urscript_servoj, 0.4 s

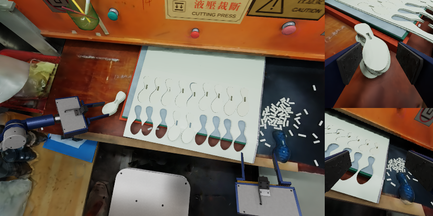R joints -138 68 121 -146 32 33 -15, 393 -403 174, 94 -1 -34, 10 -94 33, 86. L joints -104 -52 136 -99 -64 31 33, 513 210 74, 43 -71 -56, -85 -53 2, 52. Camera 372 -119 776, 25 10 -96, 14 -99 -6
servoj([-2.4072, 1.1880, 2.1064, -2.5413, 0.5626, 0.5769, -0.2548]) # right
rq_move(0) # right
servoj([-1.8224, -0.9106, 2.3703, -1.7344, -1.1249, 0.5490, 0.5702]) # left
rq_move(100) # left

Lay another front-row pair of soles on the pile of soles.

servoj([-1.6761, -1.1616, 2.3873, -1.9612, -0.3332, 0.7448, -0.0298]) # left
rq_move(104) # left
